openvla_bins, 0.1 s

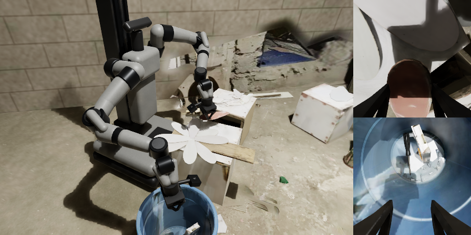R -8 328 809, 12 80 59, 34 52 -78, 45. L 167 -11 1191, 6 72 69, -39 -62 68, 49. Base. Camera 1064, 0 -83 -56

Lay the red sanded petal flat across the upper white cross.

128 128 128 128 128 128 128 116 134 122 126 136 133 15 128 128 128
